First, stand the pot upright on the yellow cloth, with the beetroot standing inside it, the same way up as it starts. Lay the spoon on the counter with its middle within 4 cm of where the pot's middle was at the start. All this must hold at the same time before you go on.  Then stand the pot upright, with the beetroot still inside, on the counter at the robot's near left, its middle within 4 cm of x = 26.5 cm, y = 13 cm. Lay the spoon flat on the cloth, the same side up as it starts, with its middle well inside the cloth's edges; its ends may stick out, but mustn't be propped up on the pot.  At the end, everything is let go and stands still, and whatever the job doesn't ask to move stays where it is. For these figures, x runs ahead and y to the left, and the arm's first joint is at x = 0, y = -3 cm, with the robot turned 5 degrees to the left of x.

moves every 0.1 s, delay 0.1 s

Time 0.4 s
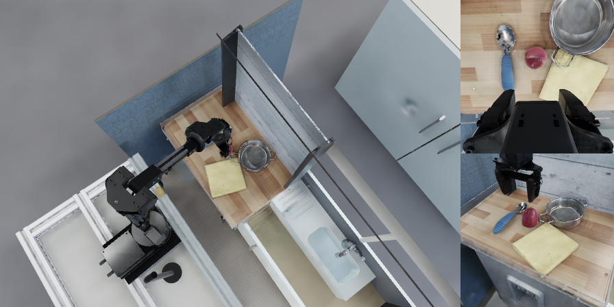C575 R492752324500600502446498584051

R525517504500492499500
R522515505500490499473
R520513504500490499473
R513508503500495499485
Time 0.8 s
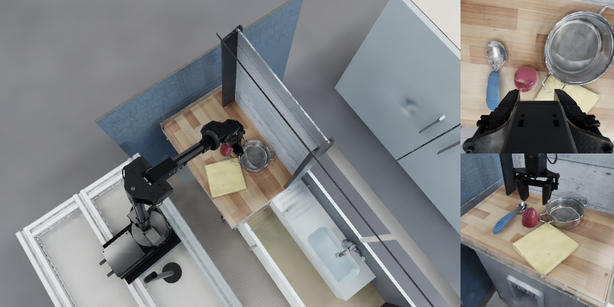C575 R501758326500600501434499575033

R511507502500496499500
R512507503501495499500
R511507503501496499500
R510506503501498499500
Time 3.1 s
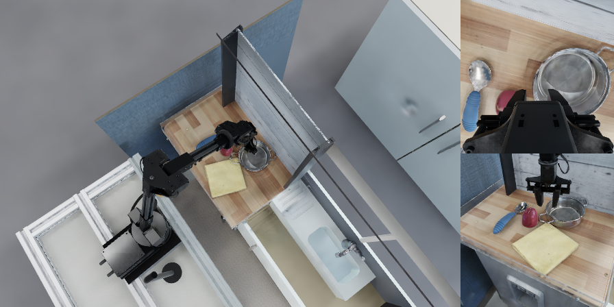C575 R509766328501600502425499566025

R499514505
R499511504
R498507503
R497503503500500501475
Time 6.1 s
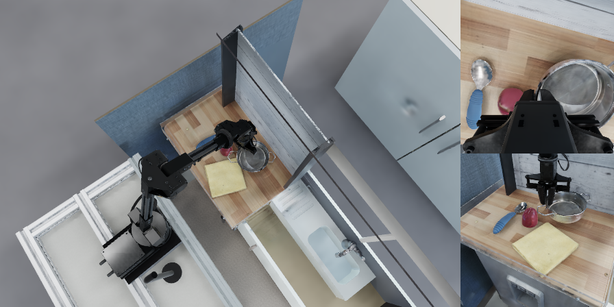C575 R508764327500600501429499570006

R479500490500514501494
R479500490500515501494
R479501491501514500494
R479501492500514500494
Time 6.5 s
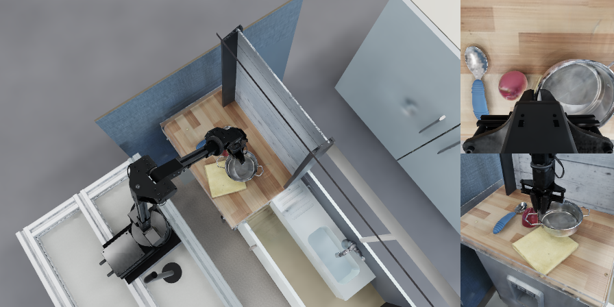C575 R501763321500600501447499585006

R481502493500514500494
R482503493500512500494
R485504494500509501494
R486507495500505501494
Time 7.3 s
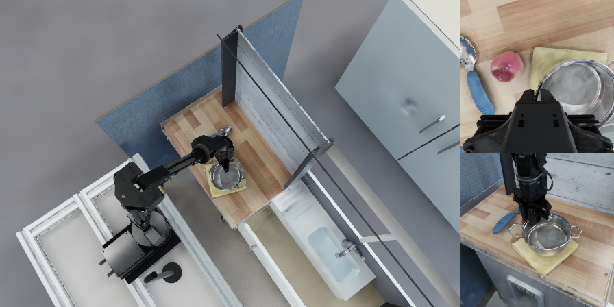C575 R494765317502600501469499595006

R494511500498499502494
R496509500
R495510500
R495511500
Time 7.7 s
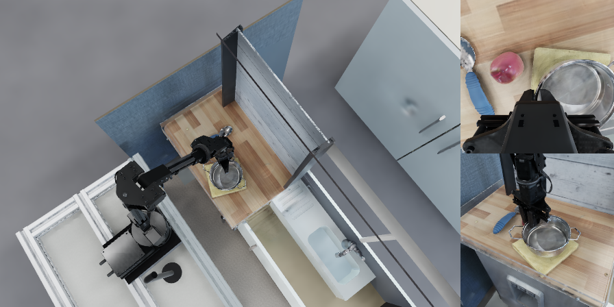C575 R493766317502600501469499595006

R495509499
R495506499
R496504500500499501517
R496504500500499501517
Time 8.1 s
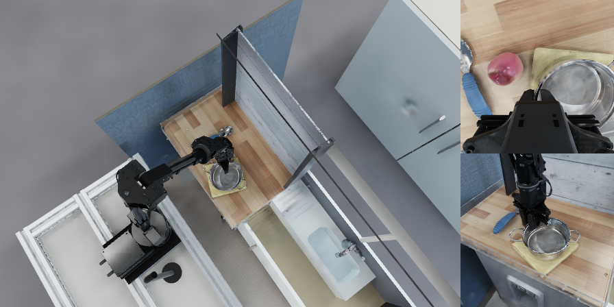C575 R493768317502600501469500595008

R496504500499499501513
R497503500
R498503500
R498502499
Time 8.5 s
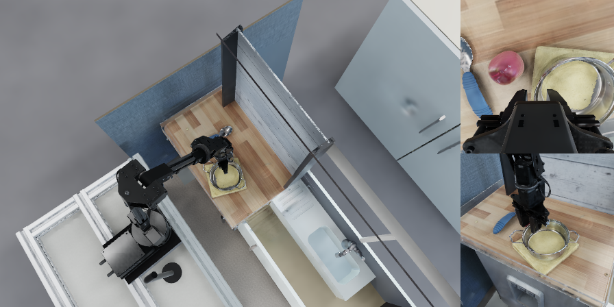C575 R493768317501600501468500595022

hold
hold
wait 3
R503489501
R505478502501501498500
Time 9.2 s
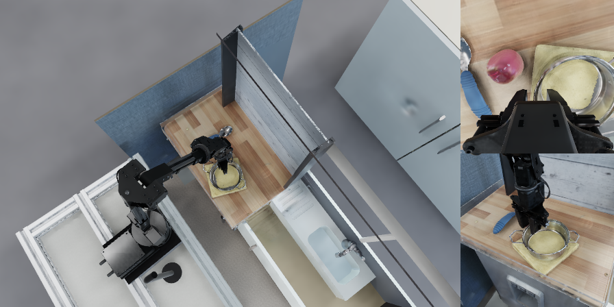C575 R492769317500600500468500595023

R502477508501500498500
R499479515502498498500
R494490520500495499500
R490499523499494500500
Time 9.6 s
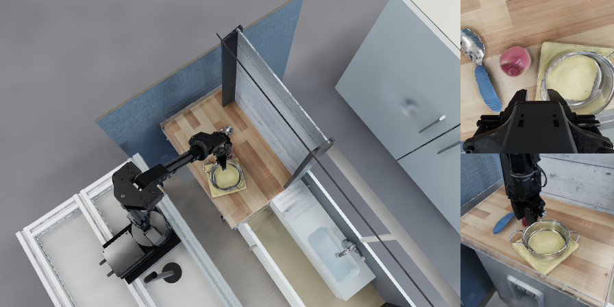C575 R491763320500600501468499595023

R491504524500491499514
R493506521500490498514
R495504513500493499508
R497503511501494499500
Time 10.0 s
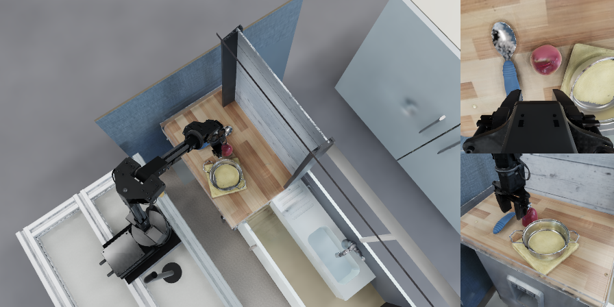C575 R487764328500600501459499591036

R498503511500494499500
R497503511500495499500
R497503509500496499500
R498503507500497499500
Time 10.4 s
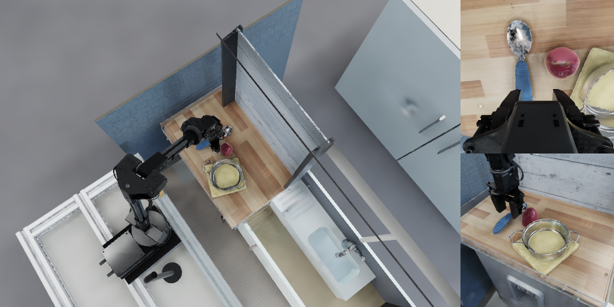C575 R485765331500600501454499589036

R499502508501497499500
R500501506
R501502506
R501503506
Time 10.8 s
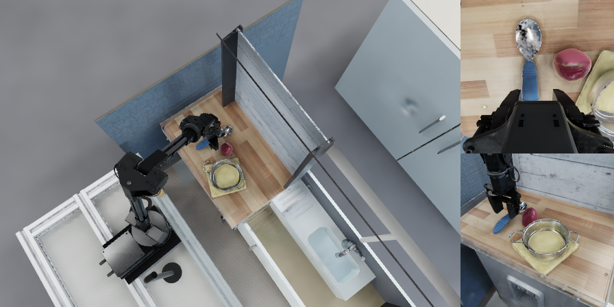C575 R484767334500600501451499587036

R501502505
R501499503
R503498502
R503498502
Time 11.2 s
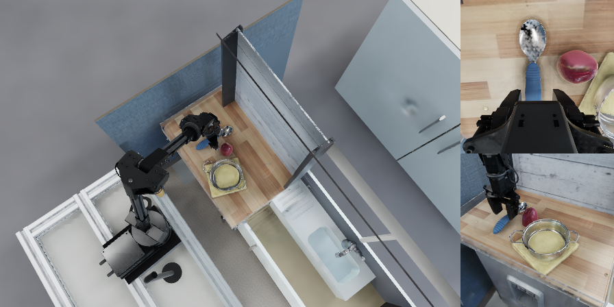C575 R484768334500600501450499587036

R502498502
R502498502
R502499500
R502499501
hold
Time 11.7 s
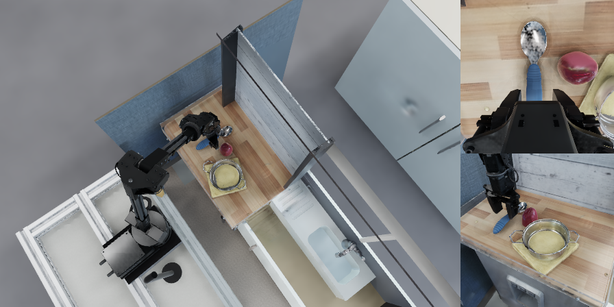C575 R484768335501600502450499587036

hold
hold
R500507499499501500500
R499513500499502501500
R499515500
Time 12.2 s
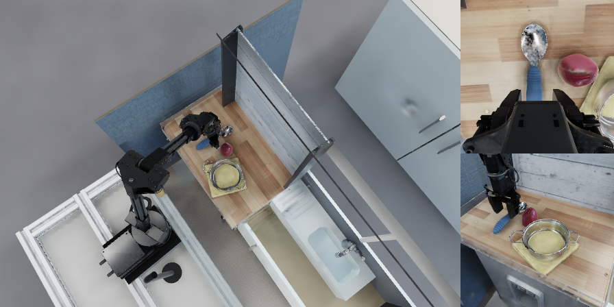C575 R485769335501600502450499587036

R499515500
R498511501
R498508500
R498504500500500501463
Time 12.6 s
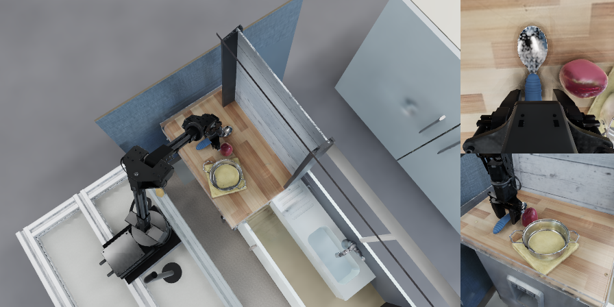C575 R485773335501600501451500587036

R498502500500500501463
R498501500500501501478
R497501500500501501480
R498501500500500501480
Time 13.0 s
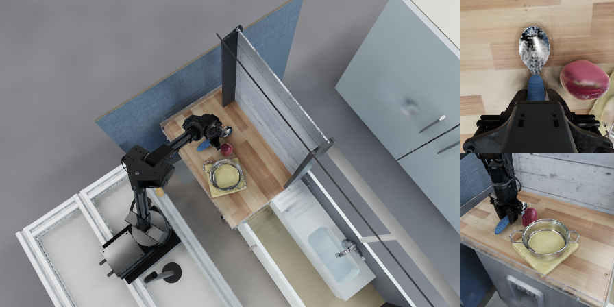C575 R485774335501600501451500587021

R498501500500500501480
R498495499
R500489499500501500490
R501484500
R502482499
R503482500
R502486500
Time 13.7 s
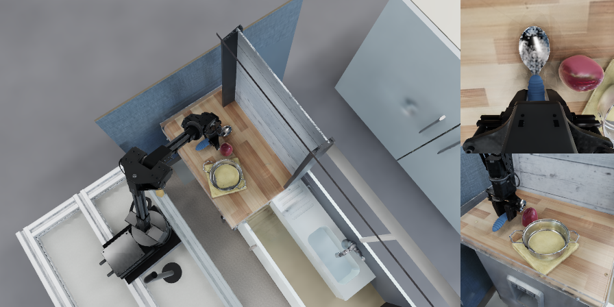C575 R484770335500600500450500587021

R502492499
R502495500
R502497500
R502497500
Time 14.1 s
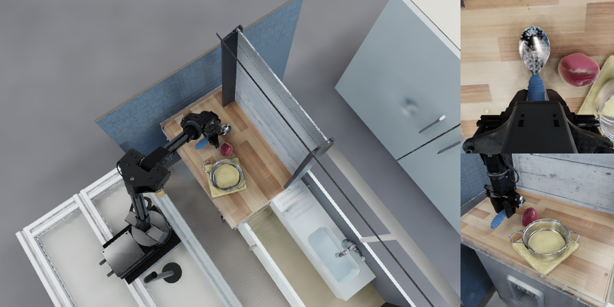C575 R484768335500600500450500587021

R502497500
R502496500
R502497500
R502499499
hold
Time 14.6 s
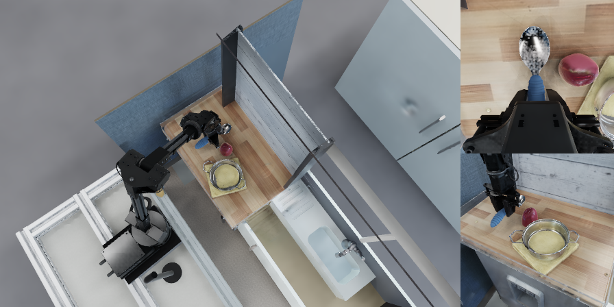C575 R484767336500600501450499587021

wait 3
R502491499501498499490
R502483499500495500490
R509470496500493500490
R516463492501491499490
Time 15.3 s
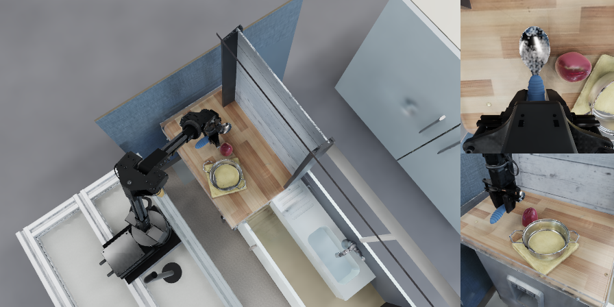C575 R485763335499600500447500585021

R527462486501489499490
R534466482501487499490
R536480480500488500490
R534491480499487501490
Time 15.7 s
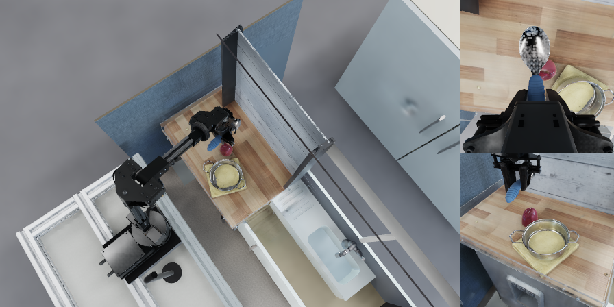C575 R495749330499600501432499573021

R525497485499490501490
R526504487500490500490
R530510485500486499490
R524509488500491499490
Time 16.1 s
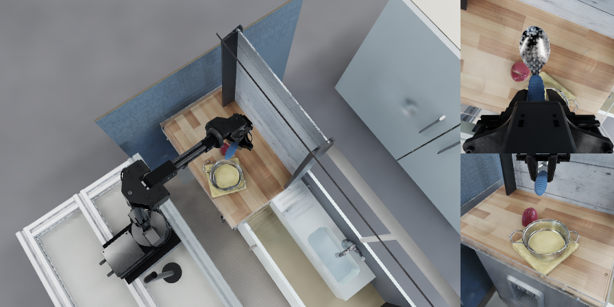C575 R505746324499600501419498559021

R520516489500490500490
R520524490500484500490
R515533489499485502490
R509536490499487503490
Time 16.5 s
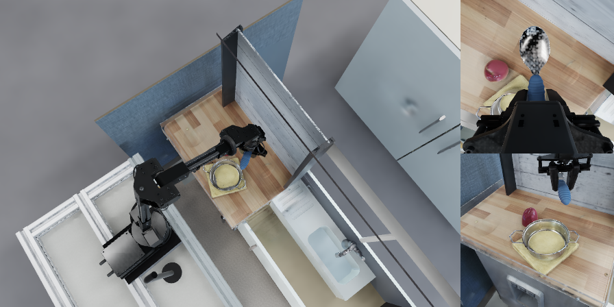C575 R514752319500600502409499542021

R504534495499490503490
R501530497499493503490
R499520499500495502490
R497518500500497502490
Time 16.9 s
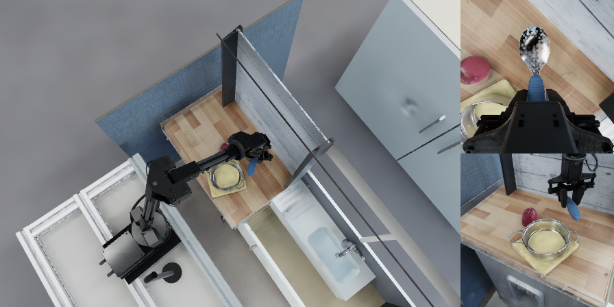C575 R517763318499600501404499529021

R496518501500498501490
R495518502500498502490
R495515503500498502490
R497513503
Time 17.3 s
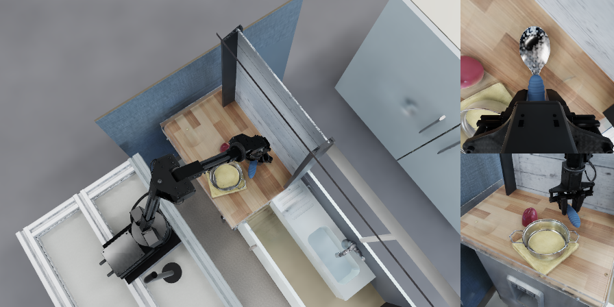C575 R517767318499600501404499527021

R497512503
R497511503
R498511503
R498511504
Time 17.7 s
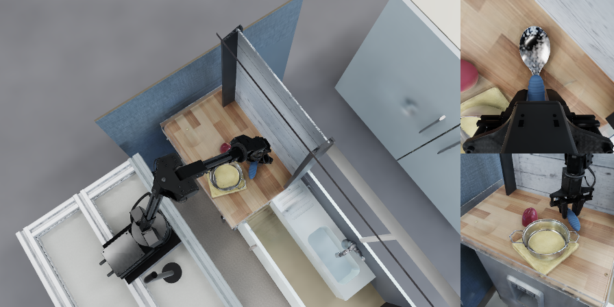C575 R518770318499600501404499527021

R498509504
R497507503
R497504503
R496503503501499500514
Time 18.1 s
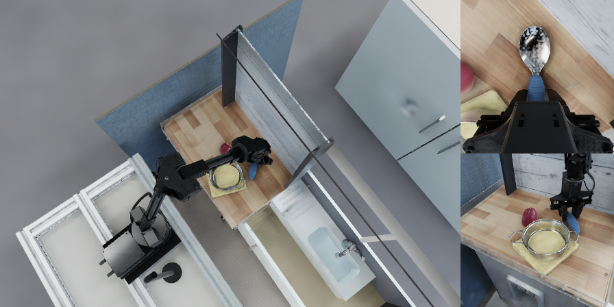C575 R518772317498600500404498527021

R496504503501499500514
R497503503501499501511
R497502503
R497502502
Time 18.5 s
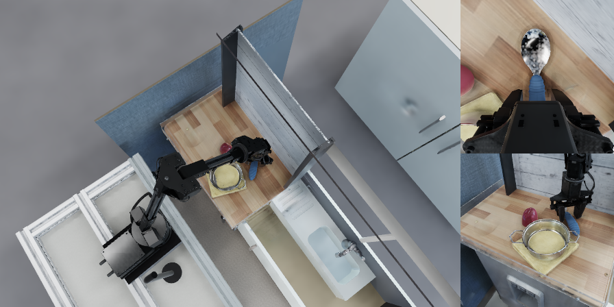C575 R518772318499600501404499527033

R498502500
hold
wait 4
R501488502
R502477502500500499500
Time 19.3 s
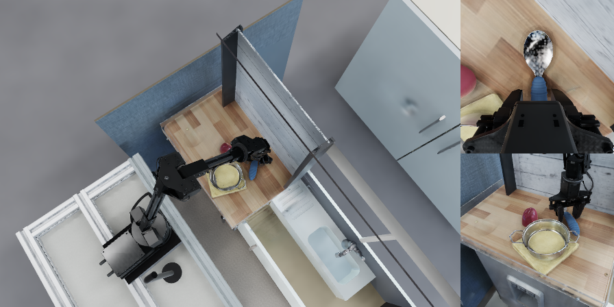C575 R517773318498600501404498526033

R490474503500498499500
R480474504500497499500
R474478508500493500500
R472482509500490500500
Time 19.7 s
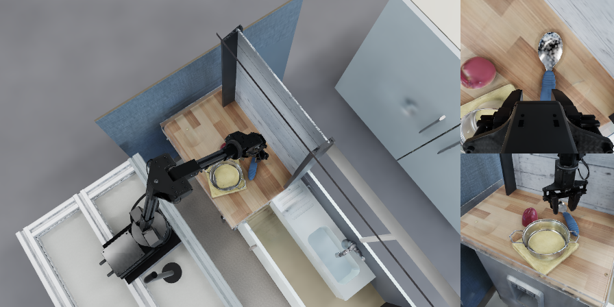C575 R513765320498600501403498522033

R474486510501488500517
R477489510501487500517
R486493507500493500510
R488496507500494499500
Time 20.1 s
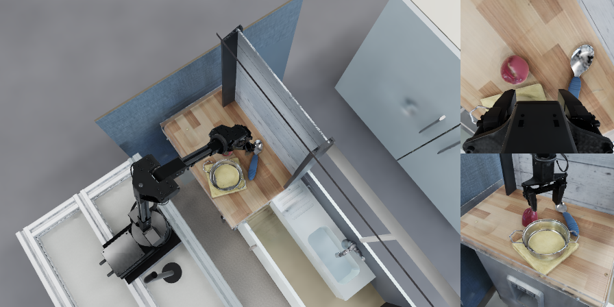C575 R503761324497600501400497508049

R488497508501492498500
R490497507501493499500
R492498506501495499500
R493499505501497499500
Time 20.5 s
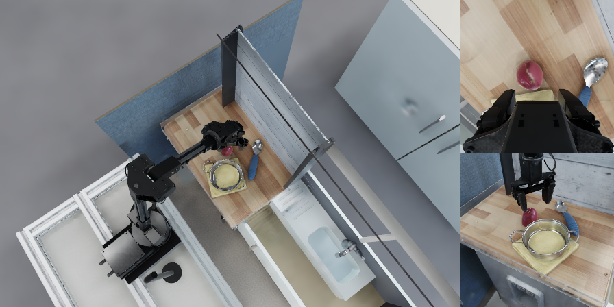C575 R499761326497600501400497499050

R493499505501497499500
R495499504
R498501502
R498503501500500500500
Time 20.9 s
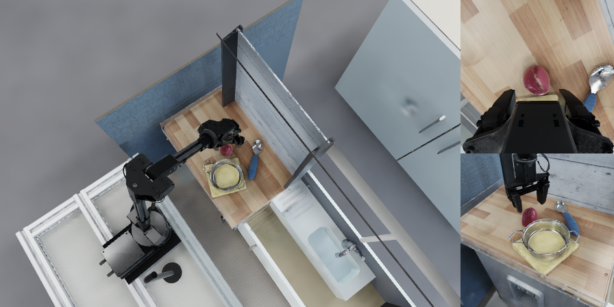C575 R496762328497600501400497496050

R498504501499501501500
R499503501
hold
hold
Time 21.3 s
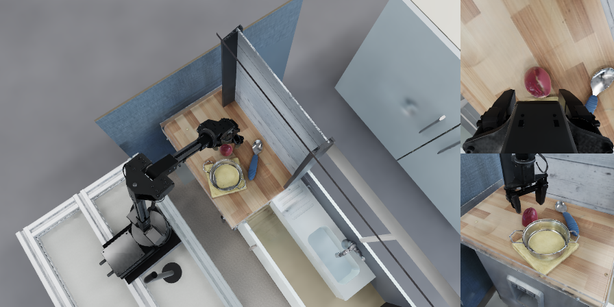C575 R496762328497600501400497495050

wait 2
R500505501
R500510500
R499513500
R499515499
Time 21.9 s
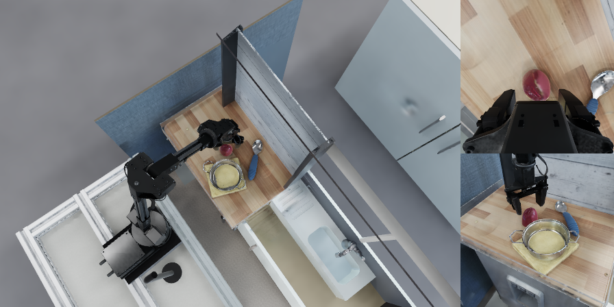C575 R496765329498600502400498495050

R499515499
R499513499
R499511499
R499509498500499500500
